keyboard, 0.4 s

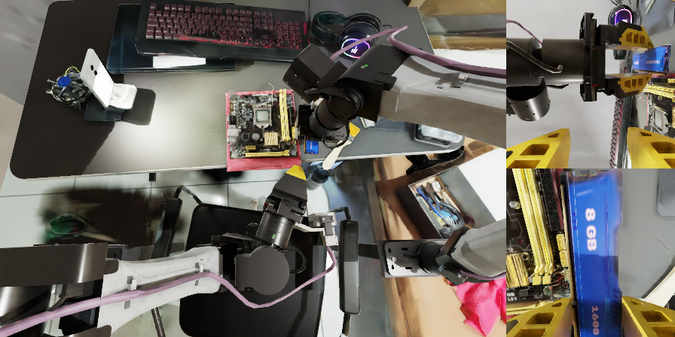R 140 480 229, 0 98 20, 100 1 -7, 33. L 80 413 110, 36 0 93, 1 100 0, 39. Camera 552, 0 96 28, 100 0 0

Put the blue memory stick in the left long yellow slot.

R> a23 r36 s2 e10 x7 L> d7 f1 w18 z2
